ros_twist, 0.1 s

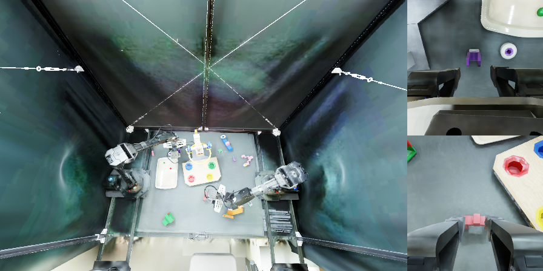R -89 -34 117, 19 66 -72, 96 -27 -1, 21. L 243 188 87, 1 -2 -100, -13 99 -2, 40. Camera -218 19 1240, 44 -2 -90, 1 -100 2

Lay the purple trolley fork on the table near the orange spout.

right_twist: {linear: {x: 0.000, y: 0.000, z: 0.000}, angular: {x: 0.00, y: 0.00, z: 0.00}}
right_gripper: {position: 0.022}
left_twist: {linear: {x: 0.005, y: -0.006, z: -0.043}, angular: {x: 0.00, y: 0.00, z: 0.00}}
left_gripper: {position: 0.040}
